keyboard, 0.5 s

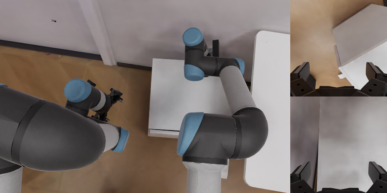R 294 1229 438, 40 91 -8, -6 -6 -100, 85. L -126 1089 200, 30 95 -4, 57 -14 81, 85. Camera 989, 0 97 23, 100 0 0

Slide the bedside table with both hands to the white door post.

R> x1 L> d19 f17 k1 q4 l1
